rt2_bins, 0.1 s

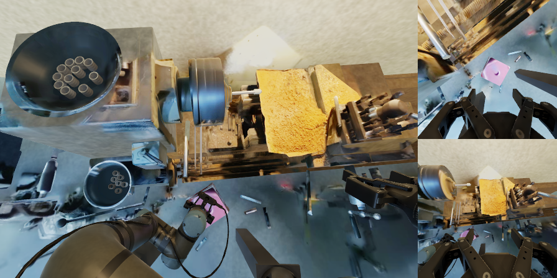R 376 -375 1265, 45 -3 -89, -2 -100 3, 88. L 256 -5 687, 7 -2 -100, -51 -86 -2, 88. Camera 343 -60 1646, 27 2 -96, 1 -100 -1

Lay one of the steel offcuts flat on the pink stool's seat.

0 128 128 128 128 128 128 0 115 127 109 129 130 125 0
